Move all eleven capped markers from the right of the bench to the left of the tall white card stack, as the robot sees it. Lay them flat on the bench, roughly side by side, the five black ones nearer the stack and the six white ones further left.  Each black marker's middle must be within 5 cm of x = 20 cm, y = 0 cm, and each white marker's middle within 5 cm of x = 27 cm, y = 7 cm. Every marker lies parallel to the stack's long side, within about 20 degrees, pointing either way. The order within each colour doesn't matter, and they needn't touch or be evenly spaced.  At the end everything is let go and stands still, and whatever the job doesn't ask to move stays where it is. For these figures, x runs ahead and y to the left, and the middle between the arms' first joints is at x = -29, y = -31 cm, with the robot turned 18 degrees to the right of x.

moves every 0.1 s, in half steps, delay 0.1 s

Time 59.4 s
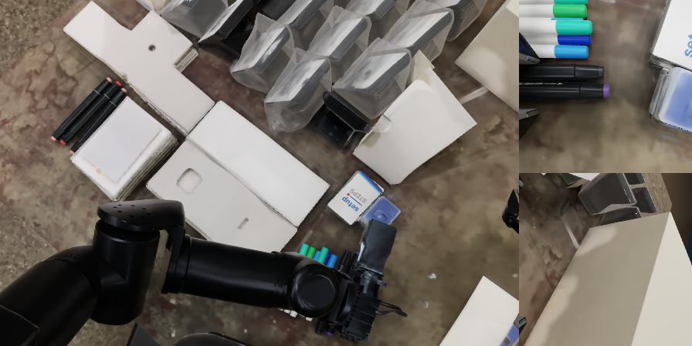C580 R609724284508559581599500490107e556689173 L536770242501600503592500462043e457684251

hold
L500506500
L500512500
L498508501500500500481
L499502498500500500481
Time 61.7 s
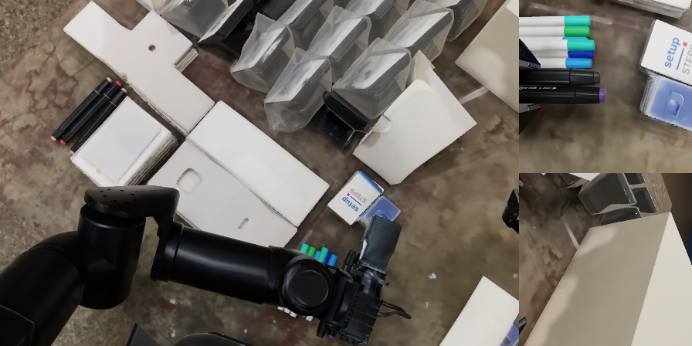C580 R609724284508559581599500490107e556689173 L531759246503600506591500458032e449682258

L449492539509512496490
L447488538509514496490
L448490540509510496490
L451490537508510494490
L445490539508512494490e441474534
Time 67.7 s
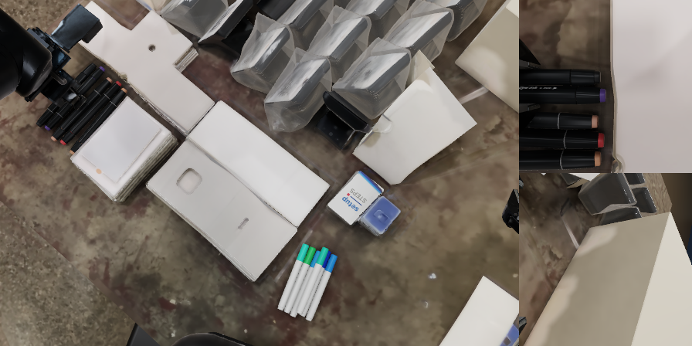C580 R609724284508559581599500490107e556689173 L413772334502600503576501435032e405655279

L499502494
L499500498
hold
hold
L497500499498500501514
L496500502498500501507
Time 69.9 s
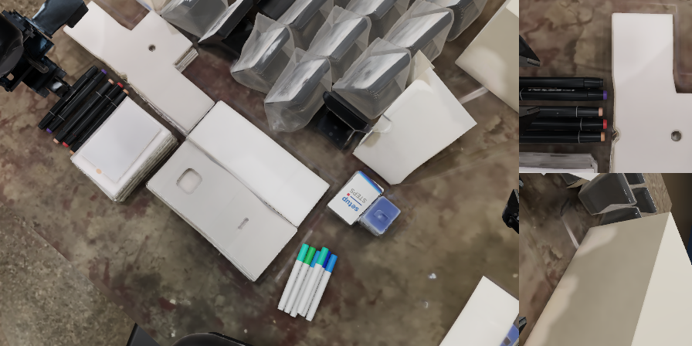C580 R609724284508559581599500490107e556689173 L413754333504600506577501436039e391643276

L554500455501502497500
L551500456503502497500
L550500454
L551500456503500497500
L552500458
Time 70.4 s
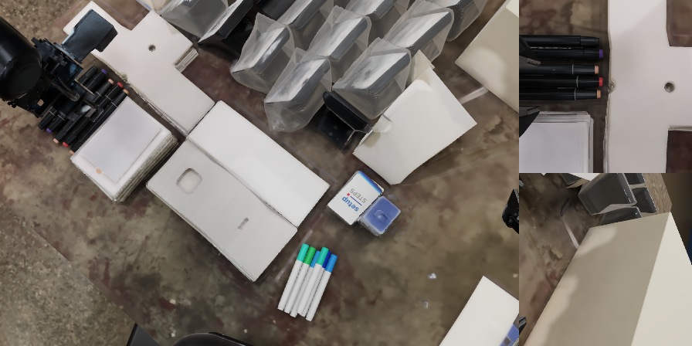C580 R609724284508559581599500490107e556689173 L427753322506599508577501436039e389643273

L551502456501502497500
L553502457503502497483
L555502456502500495483
L553500455500500496488
L552500458501502497500e501522487
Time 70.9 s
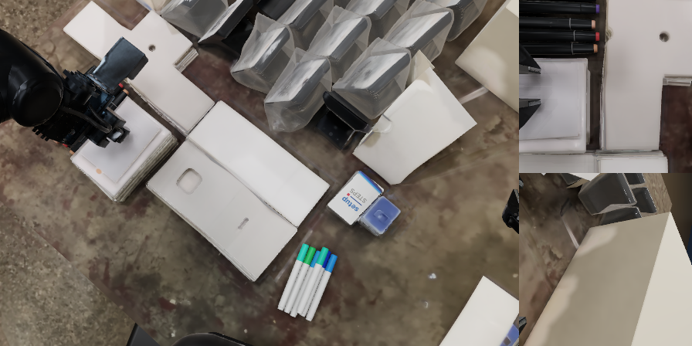C580 R609724284508559581599500490107e556689173 L440753312508599511577501436023e388646271

L556502458503502497500e503526488
L558504453
L555504452501500497500
L557502456502498495500
L554506455
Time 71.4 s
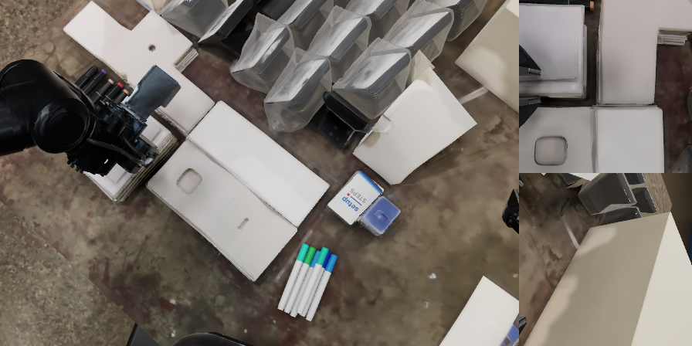C580 R609724284508559581599500490107e556689173 L453753302510599513577501436022e389651269

L554508455501498497500
L555510456503496497500
L554512453502496495500
L553512451501494497500
L553512451499494498500
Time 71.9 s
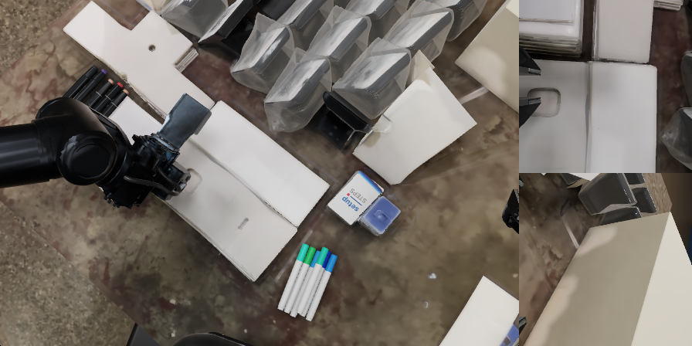C580 R609724284508559581599500490107e556689173 L466755293511598517580501440022e393658267

L557512451500496496500
L554510453e524542479
L555508450e527544477
L555506452499498498500
L554504455
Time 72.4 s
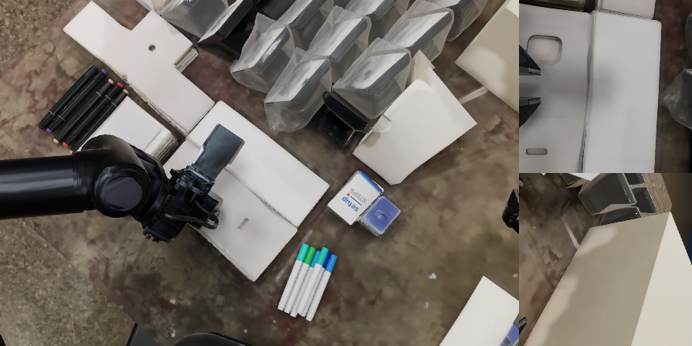C580 R609724284508559581599500490107e556689173 L481757281512597519581501442022e400667264

L554502455
L555502452
L555502452
L554504453
L554504453
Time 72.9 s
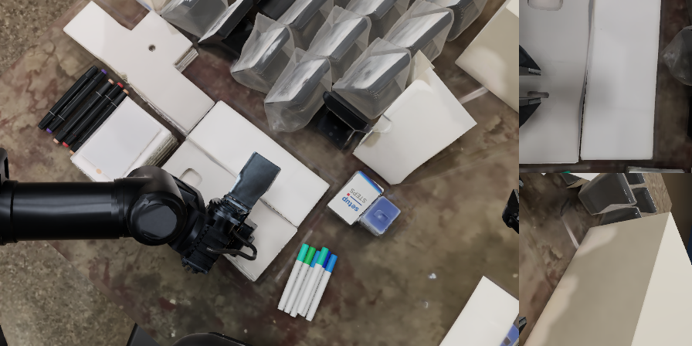C580 R609724284508559581599500490107e556689173 L493756272513597519581501442022e409674261

L554504453498498501500
L554504453
L552506454496494502500
L552506454494492502500
L554508453491490504500
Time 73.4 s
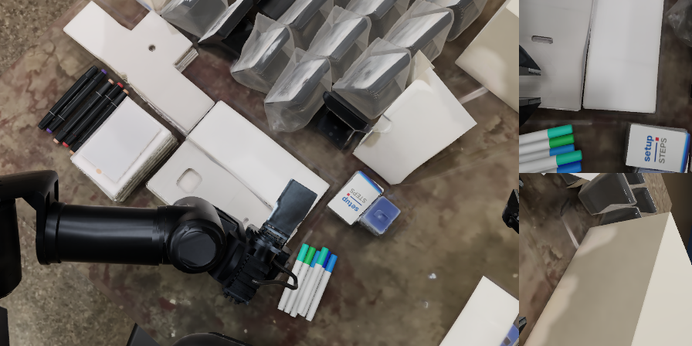C580 R609724284508559581599500490107e556689173 L506757261511598518584501445022e420681257

L554508453491490504500
L547508458491488504500
L541508463491488504500
L533506470493490503500
L519504483494494502500
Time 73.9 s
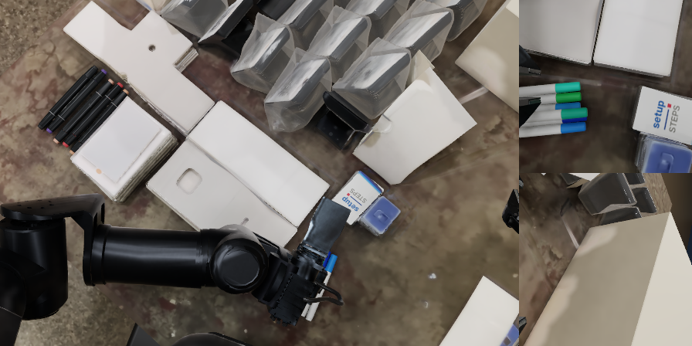C580 R609724284508559581599500490107e556689173 L518758251506599511589500454022e432686252

L514504487496496502500
L515504489496494502500
L518504486496494502500
L512504488496496502500
L509504490496496502500e513496510
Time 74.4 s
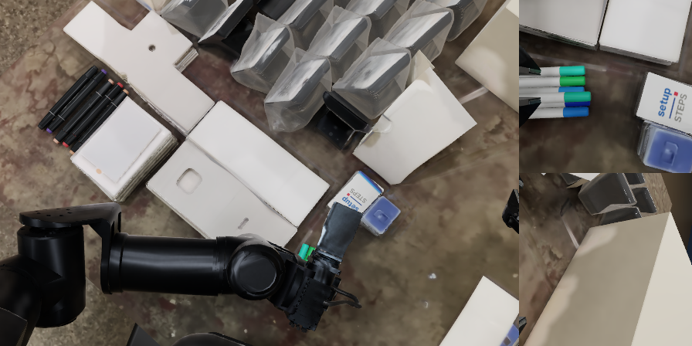C580 R609724284508559581599500490107e556689173 L521759249504600508590500456022e437687250

L509502492e513494514
L509502496501498502500
L510502493498498501500
L508502492
L505502496
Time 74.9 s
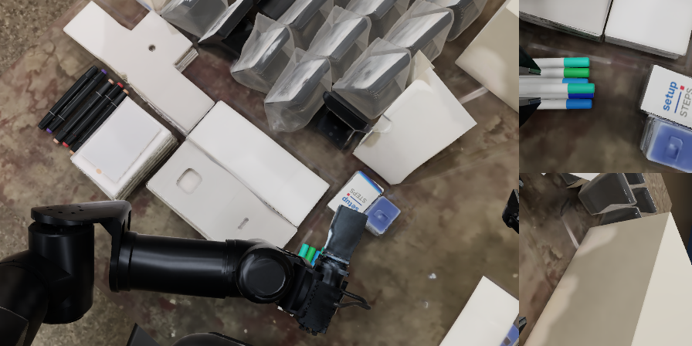C580 R609724284508559581599500490107e556689173 L523759247503600506591500459022e439686251

Le504496509
Le502496510
hold
hold
hold
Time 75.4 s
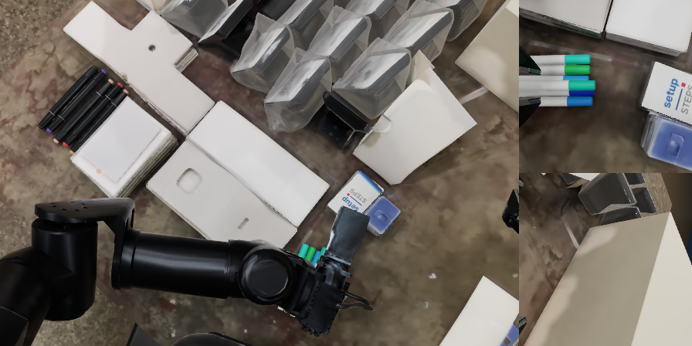C580 R609724284508559581599500490107e556689173 L524759247503600506591500459022e440686252

hold
L500516504493498503500
L501528506488498507500
L502524510492498506500
L505518507
L503518503e509492516
L503512501e508490518
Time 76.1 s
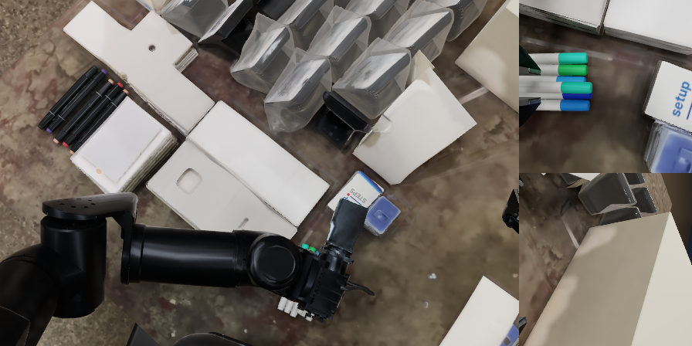C580 R609724284508559581599500490107e556689173 L524765247500600499592500461022e443685253

L499508503
L498510501
L498514501
L500512500
L502510499
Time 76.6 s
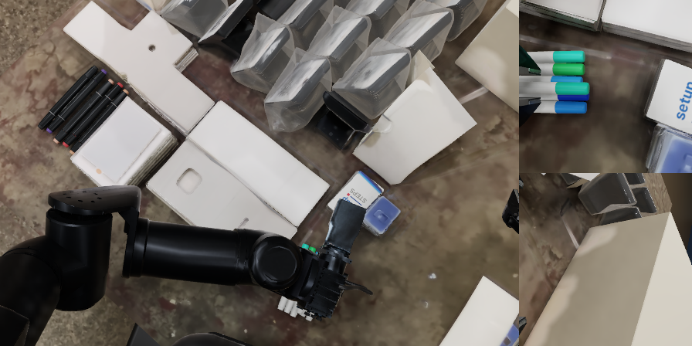C580 R609724284508559581599500490107e556689173 L523768248500600500592500460022e444684255

L502508499e508492514
L502504499e506492515
hold
hold
hold
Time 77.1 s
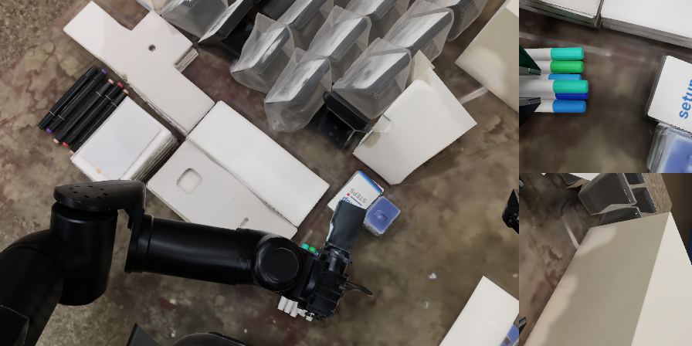C580 R609724284508559581599500490107e556689173 L524769248500600500592500460022e445683257

hold
L500500500500500500485
L500500500500500500485
L500500500500500500491
L500500500500500500495
L500500500500500500495
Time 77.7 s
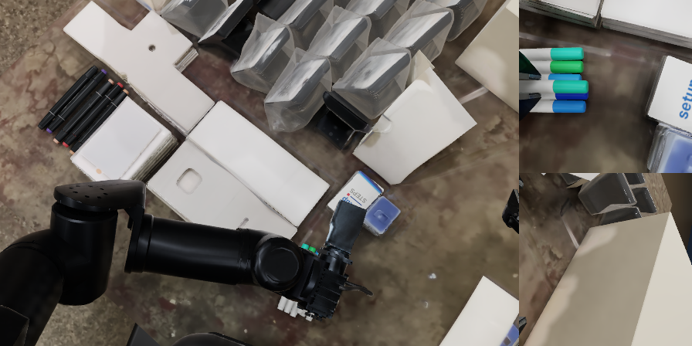C580 R609724284508559581599500490107e556689173 L524769248500600500592500460012e445683257

hold
L504500498
L507500497
L511500495
L511500495
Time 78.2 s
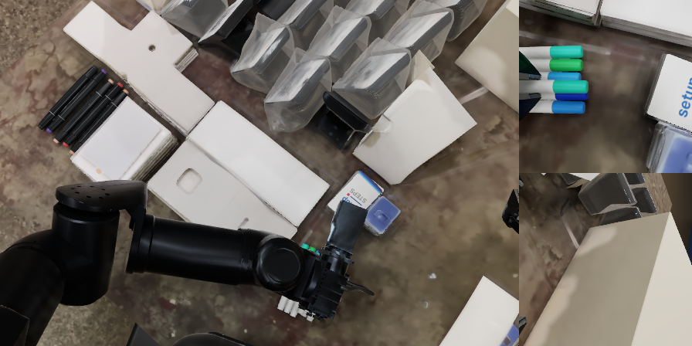C580 R609724284508559581599500490107e556689173 L525769247500600500592500460012e446683257

L507496495
L501492497
L501476497500502500489e496492517
L500466500e492490523
L502460504
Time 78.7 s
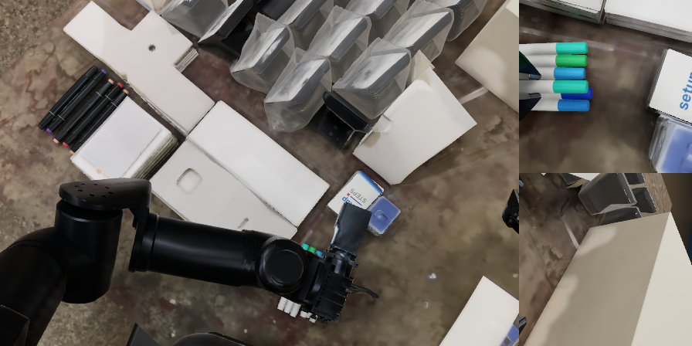C580 R609724284508559581599500490107e556689173 L525764247499600500591501460012e446683258

L501460502
L503474501
L503490503
hold
hold
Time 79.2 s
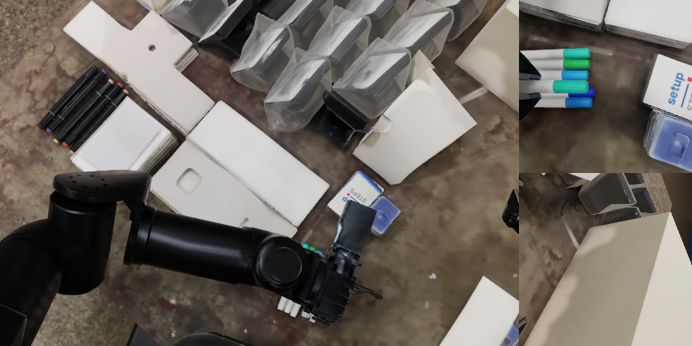C580 R609724284508559581599500490107e556689173 L525760247500600501591500459012e441681261

hold
L477492518507506495490
L455486537514514492490
L449488539515516494490
L451486537515516494490
L448486540514516492490
L449488538512512493490
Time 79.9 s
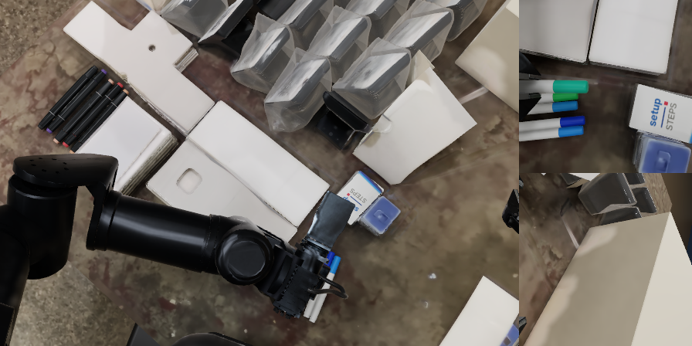C580 R609724284508559581599500490107e556689173 L512757258508599513585500448012e429677266

L449490538508510494490
L445492539507510495490
L448494540507508497490
L449496538506504498490
L445498539
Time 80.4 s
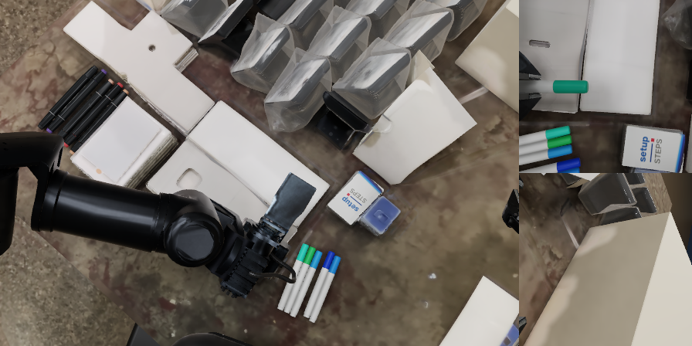C580 R609724284508559581599500490107e556689173 L500755267513598518582499443012e415670270

L446500541
L448498542
L447498543
L448498542
L449496544
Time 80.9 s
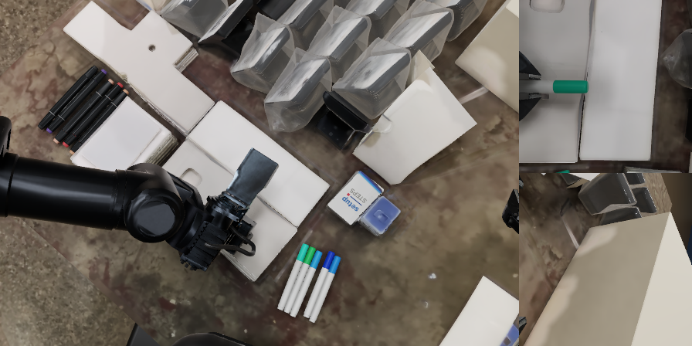C580 R609724284508559581599500490107e556689173 L488755276513598518582500443012e406664272

L446496545501502502490
L447496543
L448494542501504502490
L445494544
L448492546501502502490e470476496
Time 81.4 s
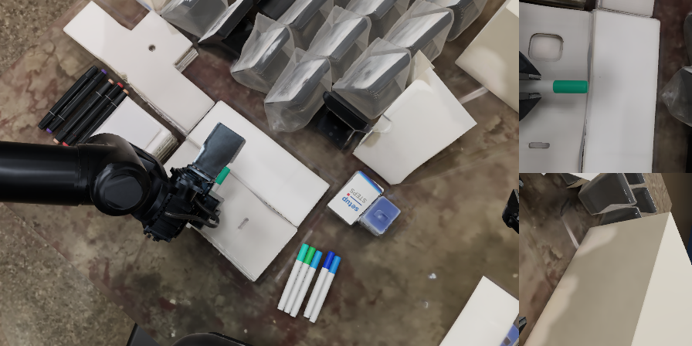C580 R609724284508559581599500490107e556689173 L475754286513598517581499441012e398657272

L447490545499504503490
L445488544496506502490
L447490543
L448488546500504504490
L445490544496506506490
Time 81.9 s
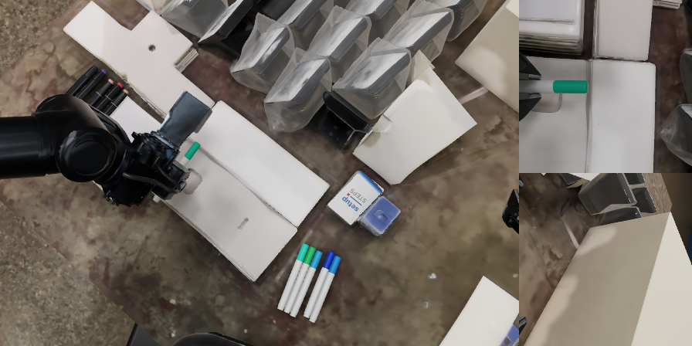C580 R609724284508559581599500490107e556689173 L461752296512598513577499437012e391649273

L448490546498504505490
L448492546497502503490
L443494544493500505490
L446494545496500506490
L448494546496500506490
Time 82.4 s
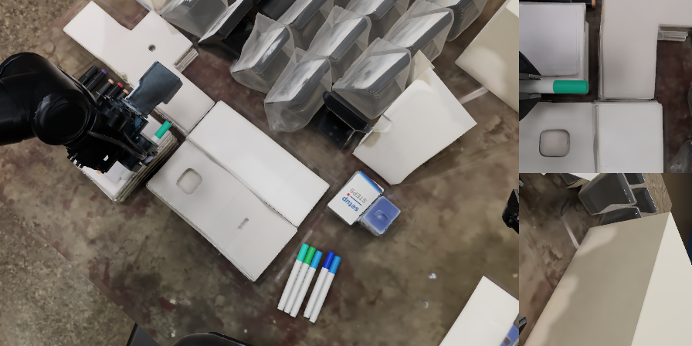C580 R609724284508559581599500490107e556689173 L448750306508599508576499435012e390645274

L443498544494500507490
L447498543495500509490e506500504
L447500543494500507490e509504505
L448502542493498505490
L447502538494498507490
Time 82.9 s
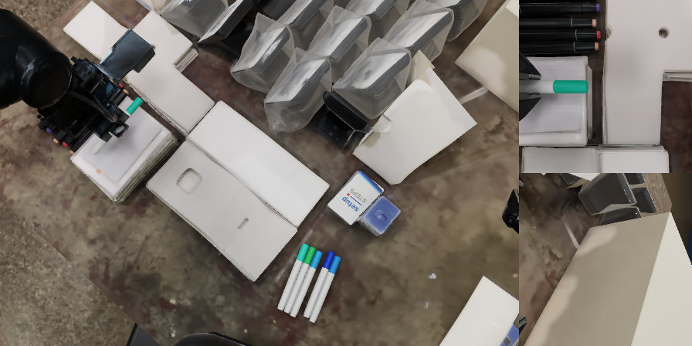C580 R609724284508559581599500490107e556689173 L435750316503600503576500435012e391644276

L452506540495500504490
L448512542495500504490
L449512538498498505490
L451514539
L450522541
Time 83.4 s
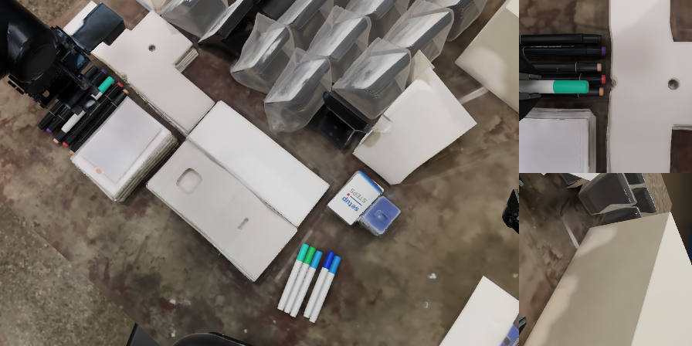C580 R609724284508559581599500490107e556689173 L422753327500600500576500435012e395644279

L453520538
L455524537
L452528540
L454526535
L465536526
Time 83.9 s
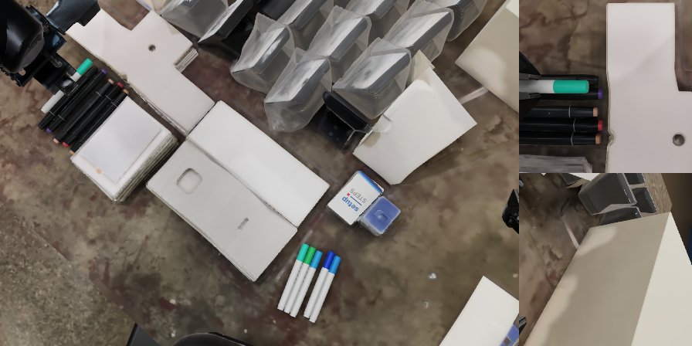C580 R609724284508559581599500490107e556689173 L411759337501600501576500435012e402648281

L476544519
L480546509
L480538504
L487524501
L495520498
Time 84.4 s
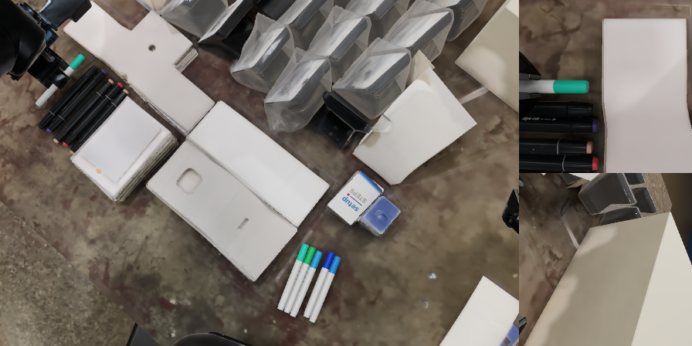C580 R609724284508559581599500490107e556689173 L407767340500600501577500436012e411654283

L497522497
L498522494
L498516494
L499512494e520516496
L501512493
